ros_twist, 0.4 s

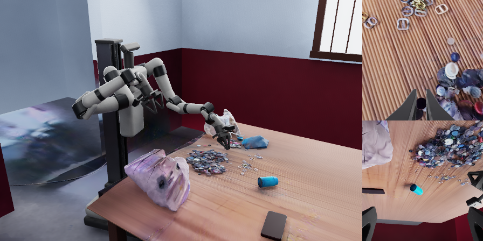R 279 -248 310, 56 0 -83, -2 100 -2, 89. L 603 -36 53, 51 -38 -77, -62 -79 -3, 9. Camera 909 -1657 811, -32 88 -34, 94 34 0

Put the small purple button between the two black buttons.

right_twist: {linear: {x: 0.000, y: 0.000, z: 0.000}, angular: {x: 0.00, y: 0.00, z: 0.00}}
right_gripper: {position: 0.089}
left_twist: {linear: {x: -0.097, y: 0.106, z: 0.009}, angular: {x: 0.00, y: 0.05, z: 0.26}}
left_gripper: {position: 0.004}
